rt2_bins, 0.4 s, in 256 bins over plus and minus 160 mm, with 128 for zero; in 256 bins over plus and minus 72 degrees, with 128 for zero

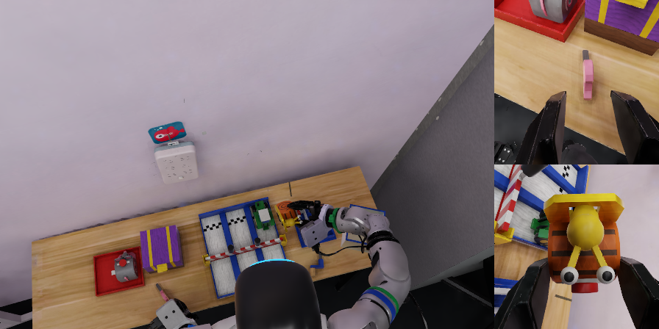R 325 -94 135, 32 78 -54, 58 28 76, 50. L 123 237 50, 66 48 -58, 58 -81 0, 35. Camera -32 31 1159, 44 -1 -90, -5 -100 -1

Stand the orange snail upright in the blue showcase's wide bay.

0 128 118 123 104 115 140 231 128 128 128 128 128 128 147
